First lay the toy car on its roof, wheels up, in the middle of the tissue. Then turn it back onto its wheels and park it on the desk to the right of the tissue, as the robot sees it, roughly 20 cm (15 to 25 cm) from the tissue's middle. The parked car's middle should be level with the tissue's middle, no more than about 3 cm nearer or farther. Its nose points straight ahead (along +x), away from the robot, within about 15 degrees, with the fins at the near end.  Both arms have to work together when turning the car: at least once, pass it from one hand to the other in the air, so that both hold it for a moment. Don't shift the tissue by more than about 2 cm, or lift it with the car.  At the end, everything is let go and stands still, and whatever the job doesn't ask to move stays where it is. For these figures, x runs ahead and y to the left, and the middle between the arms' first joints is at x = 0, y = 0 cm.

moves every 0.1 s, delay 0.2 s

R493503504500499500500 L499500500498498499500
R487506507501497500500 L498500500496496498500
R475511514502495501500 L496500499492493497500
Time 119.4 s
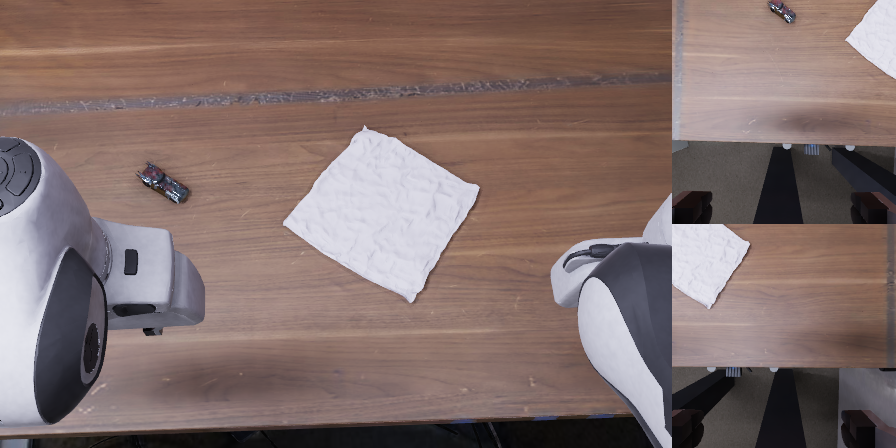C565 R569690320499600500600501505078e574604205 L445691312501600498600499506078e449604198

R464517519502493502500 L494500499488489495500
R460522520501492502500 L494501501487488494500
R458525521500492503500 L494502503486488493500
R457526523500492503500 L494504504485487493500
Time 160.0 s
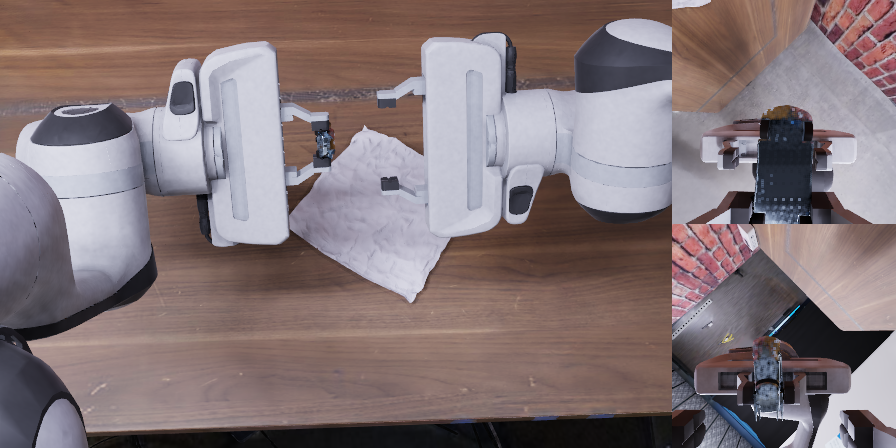C565 R508690362400501493506570429076e626638282 L497687360600500507495429571028e441607267

R499499503 L500501497
R499499503 L500501497
R499499502 L500501497
R499499501 L500501498
L500502498
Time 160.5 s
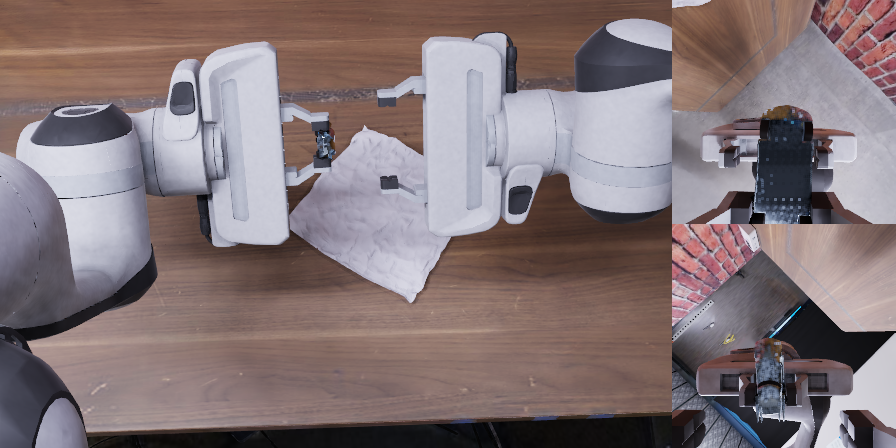C565 R508690362400501494505570429076e626638282 L497686360600499507495429571028e441607267

hold
hold
hold
hold
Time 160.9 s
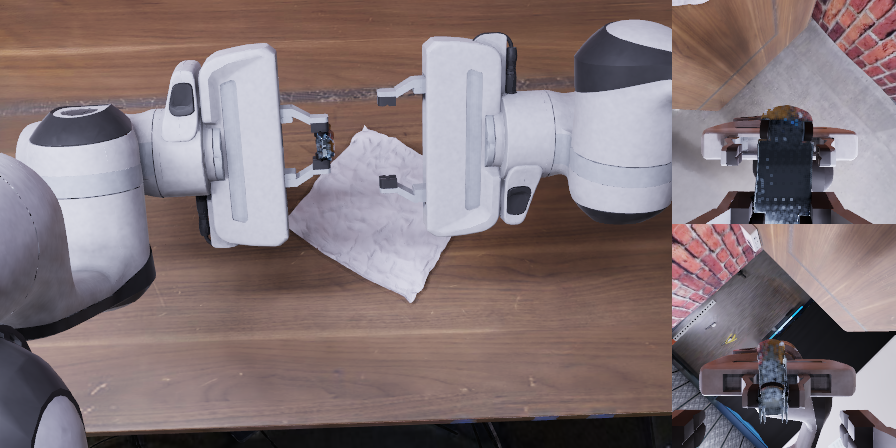C565 R508690362400500494504570429076e626638282 L496687359600499506495430571028e440607267

hold
hold
R491501503501501499500
R482503505502502498500
R476505506502502498500
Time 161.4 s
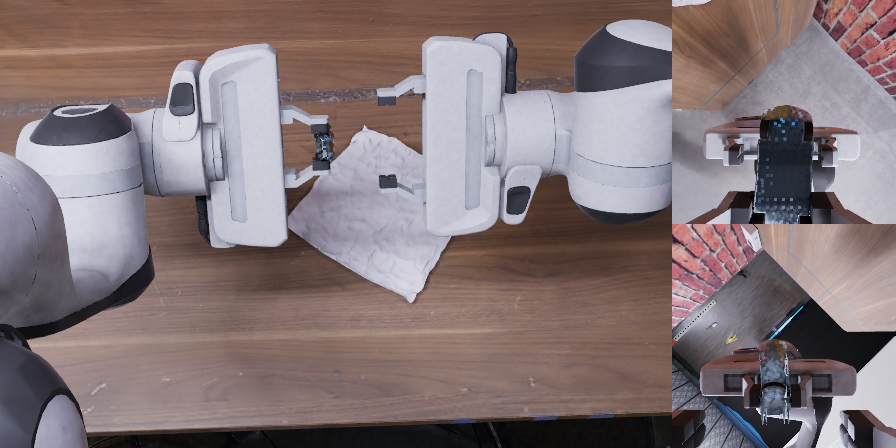C565 R507690363400501495504571429076e625639283 L497687359600500506496429571028e440607267

R474505506502502498500
R478505506502501498500
R487503506
R492503506501501499500
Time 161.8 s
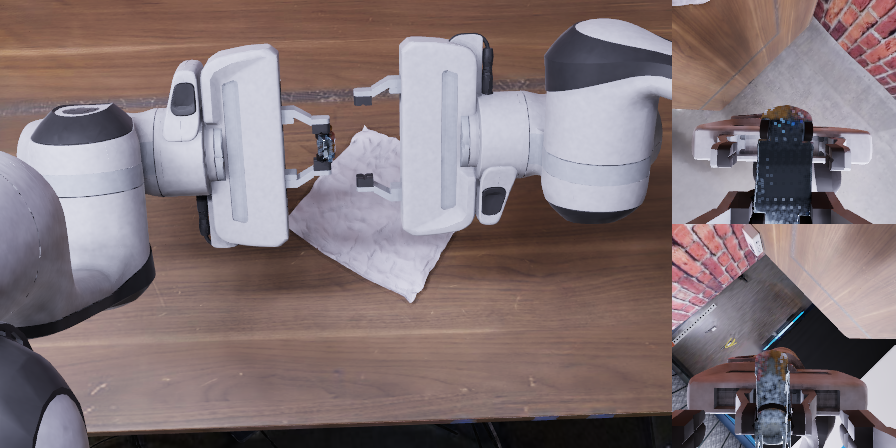C565 R500691363400503497504572431076e623639286 L497687359600500505496429571028e441607267

R495503506
R495504505501502499500
R493504505
R494504504
